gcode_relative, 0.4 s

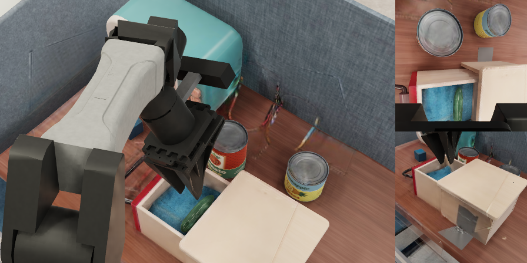R 277 71 117, 16 -39 -91, 7 -91 41, 29. Camera -11 -175 849, 43 34 -84, 62 -78 0

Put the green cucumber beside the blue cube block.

G91 G1 X-0.7 Y-6.6 Z-19.9 A-0.2 B0.3 C0.7 S30.4
